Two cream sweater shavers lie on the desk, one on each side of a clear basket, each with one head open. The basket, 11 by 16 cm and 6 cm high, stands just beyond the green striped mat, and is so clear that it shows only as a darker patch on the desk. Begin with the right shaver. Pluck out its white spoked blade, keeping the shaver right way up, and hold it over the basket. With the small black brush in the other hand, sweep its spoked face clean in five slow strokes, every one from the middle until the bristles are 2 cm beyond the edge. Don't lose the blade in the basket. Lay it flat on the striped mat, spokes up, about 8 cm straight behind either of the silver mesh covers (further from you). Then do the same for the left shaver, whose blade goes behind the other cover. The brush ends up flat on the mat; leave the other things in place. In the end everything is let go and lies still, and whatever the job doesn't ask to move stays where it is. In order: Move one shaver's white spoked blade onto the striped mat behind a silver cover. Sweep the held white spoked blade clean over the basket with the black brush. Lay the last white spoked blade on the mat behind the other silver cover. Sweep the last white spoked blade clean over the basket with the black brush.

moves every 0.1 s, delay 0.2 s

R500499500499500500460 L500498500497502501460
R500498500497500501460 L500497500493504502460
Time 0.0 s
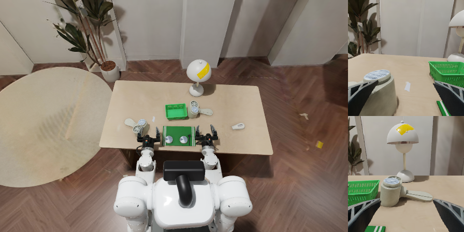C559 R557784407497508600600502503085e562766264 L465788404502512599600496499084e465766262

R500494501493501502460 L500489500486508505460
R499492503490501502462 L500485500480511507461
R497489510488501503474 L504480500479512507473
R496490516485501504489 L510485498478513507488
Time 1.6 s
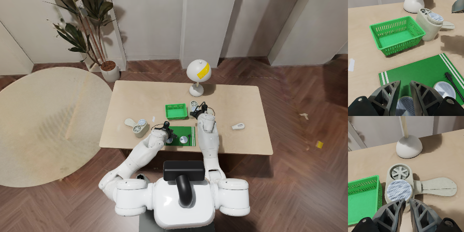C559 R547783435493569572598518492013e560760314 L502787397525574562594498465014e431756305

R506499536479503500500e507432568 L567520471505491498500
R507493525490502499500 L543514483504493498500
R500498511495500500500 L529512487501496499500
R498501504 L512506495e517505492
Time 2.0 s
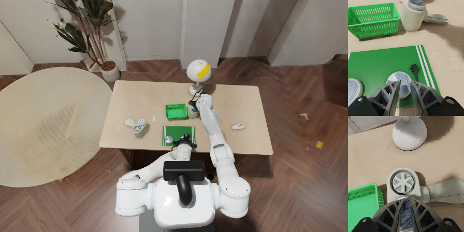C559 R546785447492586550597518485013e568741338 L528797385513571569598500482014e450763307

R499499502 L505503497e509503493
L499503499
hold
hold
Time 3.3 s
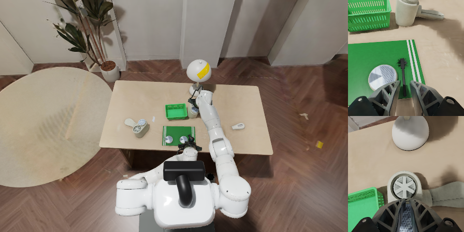C559 R545786450491588546597518485013e566734343 L533801383511571570599499485014e457765304

R504505503 L500508502
R503504502 L500506502
R500505502 L501505502
R499507502 L500506502
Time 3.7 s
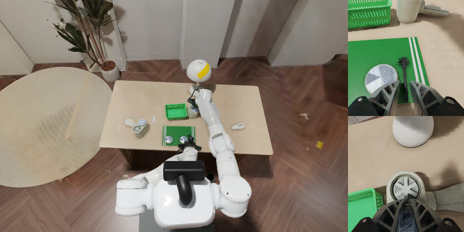C559 R544790451490590543598518487013e566728346 L533805385509571570599500486014e459765304

R499504501 L501504502
R499504500 L501505501
R499506500e502493503 L501505500e503502495
R499506500e502493503 L501504500e503502495
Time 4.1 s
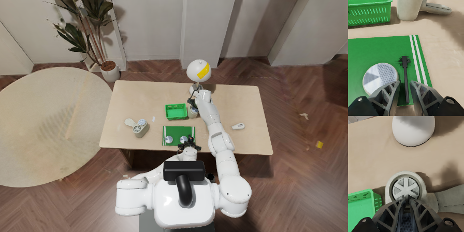C559 R543792452490590543598518487013e565727347 L533807386509571570599500487014e459765304

R506503501 L501504499
R503502500
hold
hold
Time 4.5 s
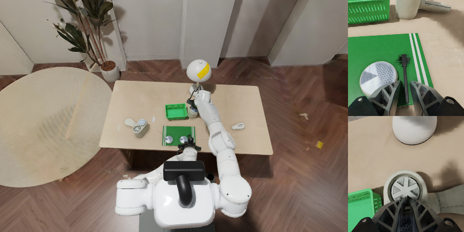C559 R543793452490590543598518487013e565726347 L533808386509571570599500486014e459766303

hold
R501501500500500500487 L500500500500499500486
R501501500499500500487 L500500500500499500486
R501501500499500500495
R501500499500500500495
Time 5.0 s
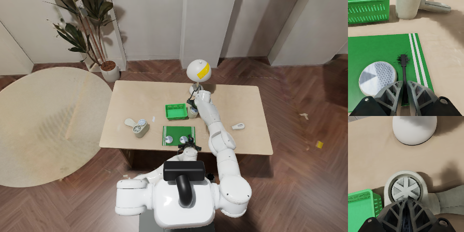C559 R543793452489590543597518487006e565726347 L533808386509571570599500487004e460766303

R500500499500500500495
L500497500
R500499500 L500494500
R500497500 L500484501500502500496
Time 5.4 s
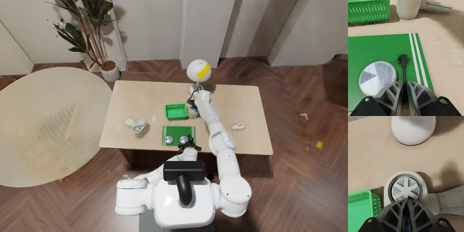C559 R543793452490590543598517487006e566725348 L533808386509571570599500487004e460766303

R501495500 L499476503
R502489501 L492466512500506500496
R502485501 L488460519499511502496
R499480500501497500495 L482454527500513503496
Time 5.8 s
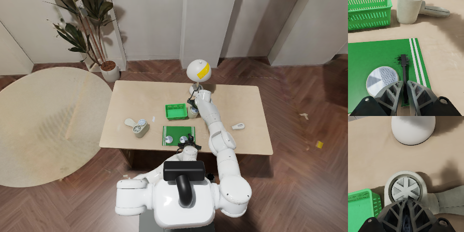C559 R544792452490590542598517486006e566725348 L532803386510572568599501484004e459765304

R497477498502494500495 L482453529500514502497
R488484495504485499495e522498498 L477460533500515502496
R480493492505478498495e525494498 L475466536500515503497e463469539
R480500489505474494495 L469477540500514504497e454456543
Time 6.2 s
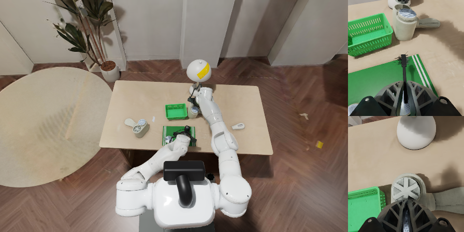C559 R542785451486589543598518494006e570726347 L526788395521575563593504464004e451760312

R476500489505473495495 L466484544500514505497
R475501489505472496495 L463491545499514506497
R476501489505472495495 L464491545500514506497
R477500489506473495495 L465494543500513506497e476440528
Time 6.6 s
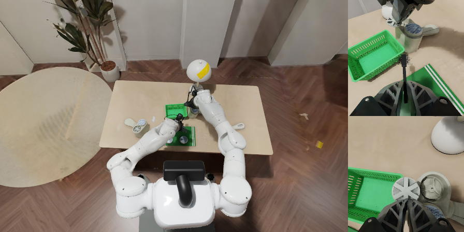C559 R532785446474587541594514531006e578723347 L515780410532577555583506444004e435744327

R475500489506473496495 L468495540499512505497e486442526
R477502489505473496495e495479507 L478499533500508505497
R477502490505474496495e489481508 L489503525500504503497
R485501494504481496495 L504508513
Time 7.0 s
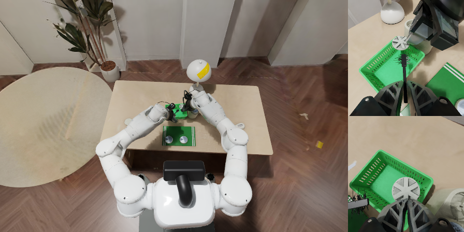C559 R521786441462585535575507566006e579717348 L504778425537580547571509430004e427725337

R490500496502488497495 L506508511
R496499499502495498495 L507506506e508491508
R498498500 L504504504e505489507
L500501503
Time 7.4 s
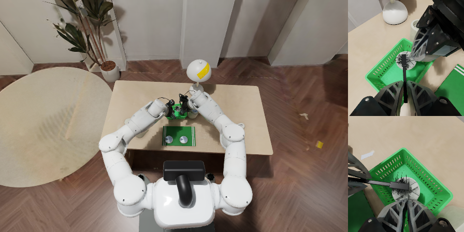C559 R516786439458586529557501582006e576713350 L504781431538580546569509428004e431721341

hold
hold
hold
L500501501499500502497
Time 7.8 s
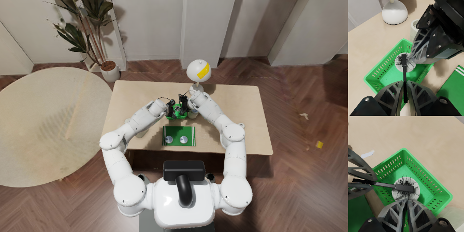C559 R516786439458586529557499582006e576712350 L505781432537580546568510428004e432718342

L501503502498500503497
L501505502
L499507501
L498506499
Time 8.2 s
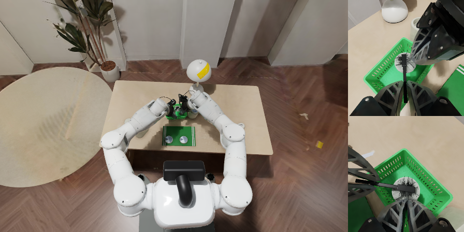C559 R515786438458586530557499582006e576712350 L505782433536582545568510428004e433718343

L498504496e496493500
L497504492e493491499
L494502491
L494502489
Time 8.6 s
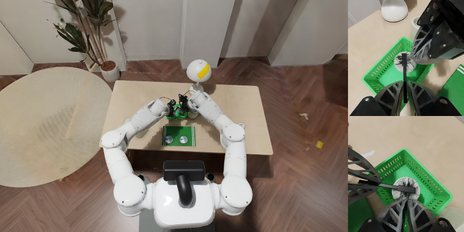C559 R515786438458586529557499582006e576712350 L505783432536582545569510428004e433717343

L495502489
L496502488
L495501488
L495501487e489492496
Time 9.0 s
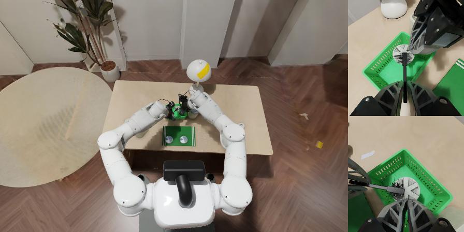C559 R515786438458586530557499582006e576712350 L503784429535582545568511428004e429716341

L495500488e490490496
L494500488
L494500488
L495501487
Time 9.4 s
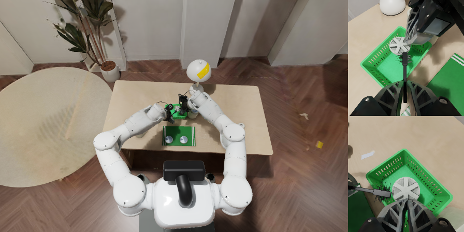C559 R515786438458586530557499582006e576712350 L501784424535582545568510428004e425714339

L495501487
L498496492
L501490496e497489501
L508485512e510485511
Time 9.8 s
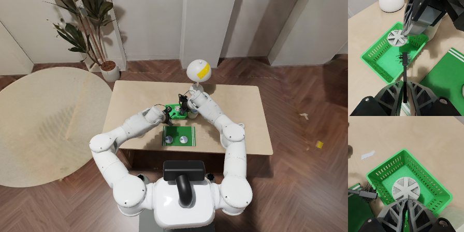C559 R515786438458586530557499582006e576712350 L498784420535582545568510428004e422713337

L513484525500500502497
L510490519
L509498518
L510504523
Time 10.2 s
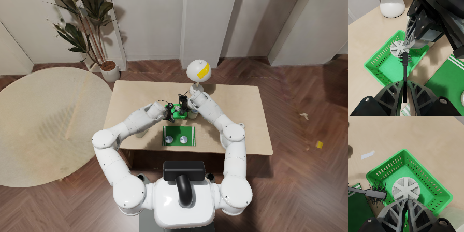C559 R515786438458586530557499582006e576712350 L502779425534583544568511428004e426710341

L509508520
L502511512
L498513504e506498503
L499512500e504497502
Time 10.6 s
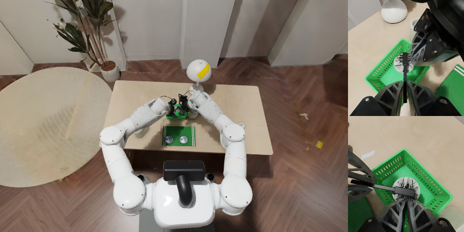C559 R515786438458586530557499582006e576712350 L505780432534583545568511428004e433709345

L497506499
L497502498
L494501496
L492501494
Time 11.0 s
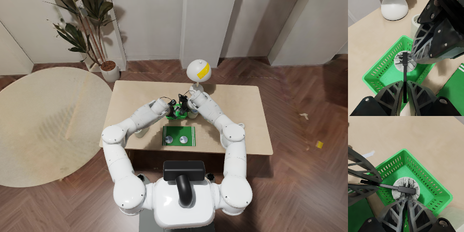C559 R515786438458586530557499582006e576712350 L505784433534583545568511428004e434709346

L491501492
L491501491
L491501491
L491501492
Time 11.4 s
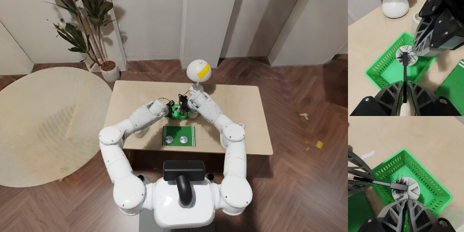C559 R515786438458586530557499582006e576712350 L502783431534583545569511428004e431709344

L491501491e491493496
L490501491e491492496
L489500491
L490500492
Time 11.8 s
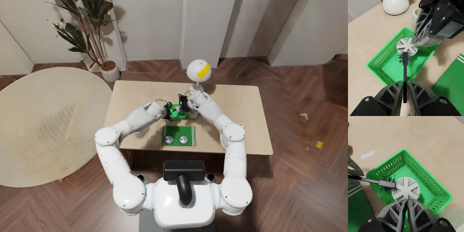C559 R515786438458586530557499582006e576712350 L498784428534583544569510428004e427707342

L491500491
L491500491
L495494494
L499489498
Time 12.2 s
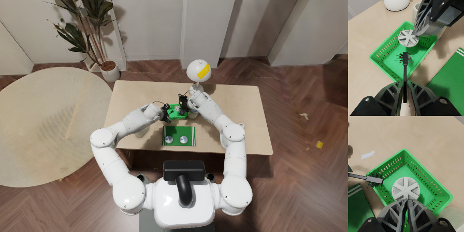C559 R515786438458586530557499582006e576712350 L494784425534583544569510428004e423706340

L512486508
L524485517499500500497
L519489513
L516497514
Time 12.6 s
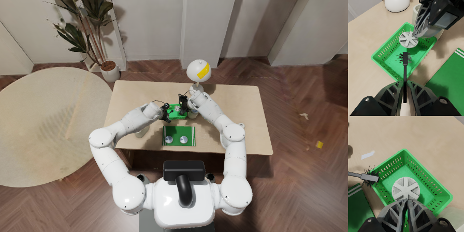C559 R515786438458586530557499582006e576712350 L496781425533584544568510428004e424705340

L519505517
L518510512
L507513508
L499514503
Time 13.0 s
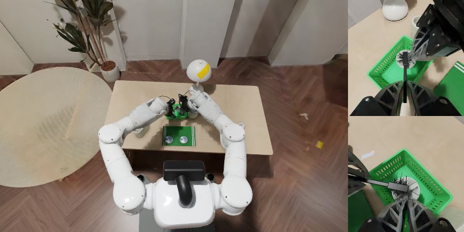C559 R515786438458586530557499582006e576712350 L504780431534583543568510428004e432705345

L500512500
L498507499e501497501
L497503498e500495501
L493501497
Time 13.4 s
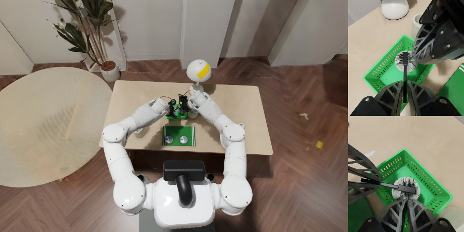C559 R515786438458586530557499582006e576712350 L505784433534583544569510428004e435707346

L491501496
L489501496
L489501496
L488501496
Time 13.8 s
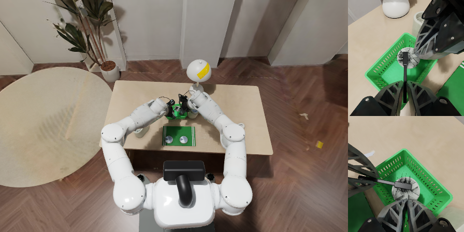C559 R515786438458586530557499582006e576712350 L502784433534583544569510428004e434705346

L488501496499500501497
L488500496
L489499496
L488499496
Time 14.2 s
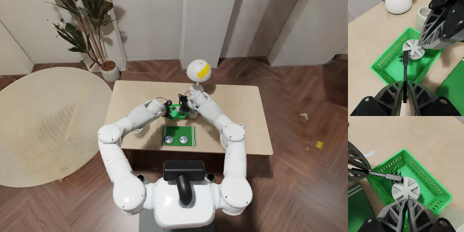C559 R515786438458586530557499582006e576712350 L498784431533584543569510428004e430705344

L488499496
L493499497
L494500498
L494500497
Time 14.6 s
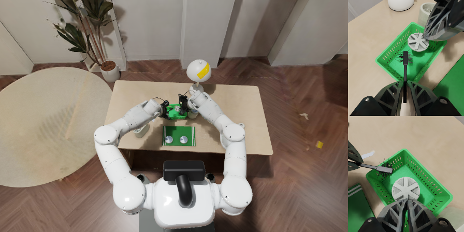C559 R515786438458586530557499582006e576712350 L493784430533584543569510428004e427704343

L492500497
L497494498
L500490498
L501492499
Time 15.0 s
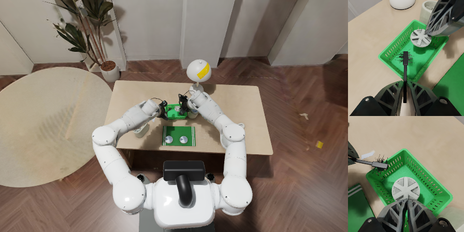C559 R515786438458586530557499582006e576712350 L490783430533584543569510428004e425703342

L501496499
L501498499
hold
hold
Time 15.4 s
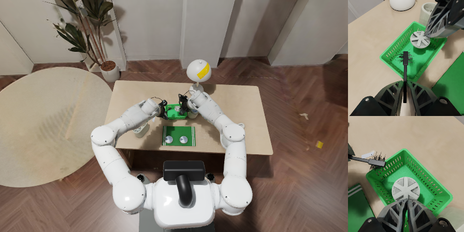C559 R515786438458586530557499582006e576712350 L490781429533584543569510428004e425702342

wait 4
L514495503
L528491506
L524492505
L520500506
L522506508
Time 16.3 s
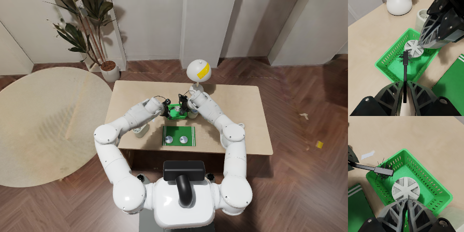C559 R515786438458586530557499582006e576712350 L497779430533584542568510428004e429702344

L522511505
L510515504
L500515503
L499513500
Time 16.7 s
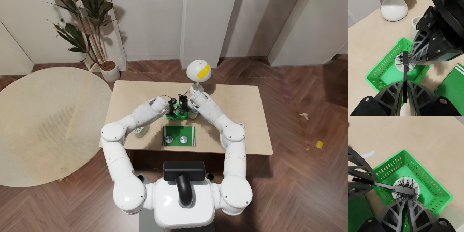C559 R515786438458586530557499582006e576712350 L505781433533584543568510428004e435704347

L497508500
L497504500
L493502501499500501497
L490502502e500494501
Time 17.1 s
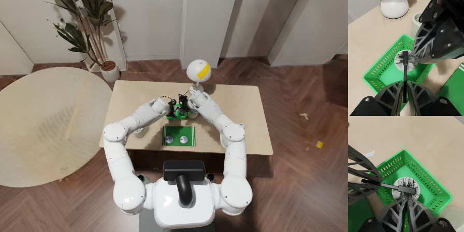C559 R515786438458586530557499582006e576712350 L505784433533584543569510428004e436705347

L486501504
L485502504
L485502504500500502497
L486501503
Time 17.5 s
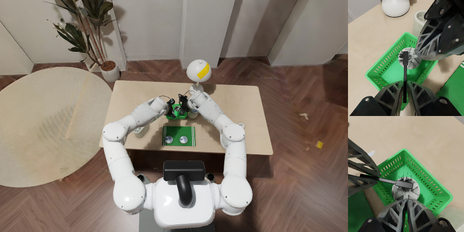C559 R515786438458586530557499582006e576712350 L502784434533584542568509428004e435704347

L486501503
L485501504
L485501504
L485500504
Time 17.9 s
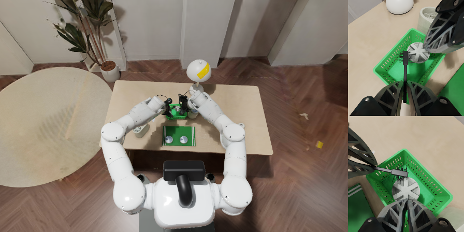C559 R515786438458586530557499582006e576712350 L497784435533585542568510427004e434703346

L486500504
L486500504
L491495503
L496491501
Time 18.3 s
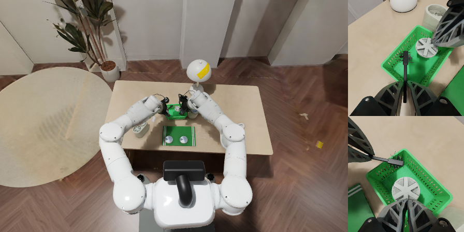C559 R515786438458586530557499582006e576712350 L493783436532585542568510427004e432702346

L513489496499500501497
L528490492
L525492494
L522500495
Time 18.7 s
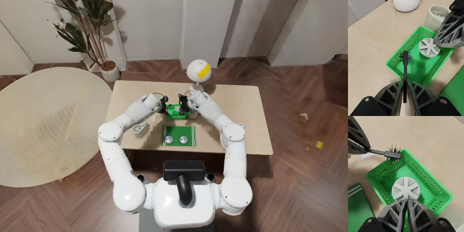C559 R515786438458586530557499582006e576712350 L493780436531586541569510428004e432701346

L524507495
L523513493
L512516495
L502514499
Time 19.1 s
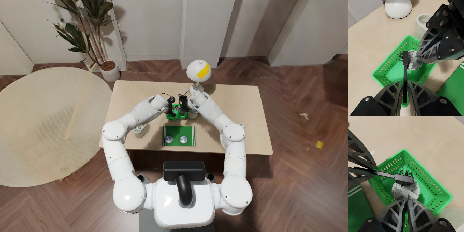C559 R515786438458586530557499582006e576712350 L503780434531585542568510428004e436701347

L500512500
L497508502
L497505502
L494503504
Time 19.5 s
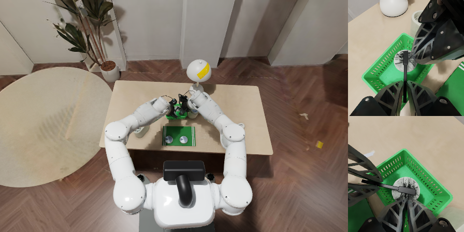C559 R515786438458586530557499582006e576712350 L505784433532585541568510428004e438704348

L491503506
L489503508499499502497
L489502508e506495503
L490501508
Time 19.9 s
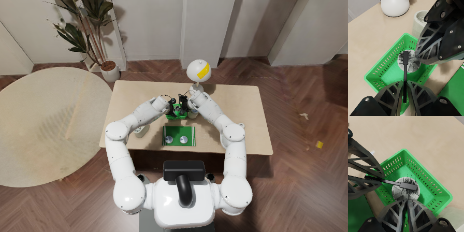C559 R515786439458586530557499582006e576712350 L503784435532585541568509427004e438704348

L488501509
L490501509
L490500510
L490500510
